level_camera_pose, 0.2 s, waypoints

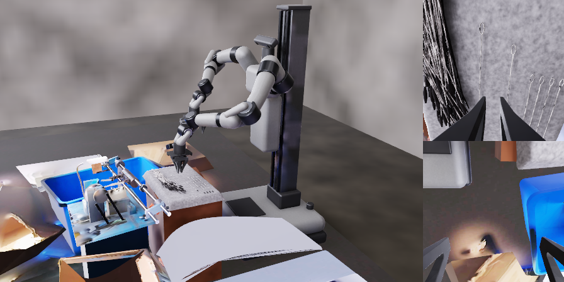R -91 691 2028, -1 100 -1, -93 -2 -36, 89. L -148 777 1734, -3 100 0, 87 2 49, 14. Camera 830, 0 34 94, 100 0 0
R477673757499600499407498464089 L463694684497600500587502549014

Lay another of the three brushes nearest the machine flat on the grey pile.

L472699679499600500586501551014
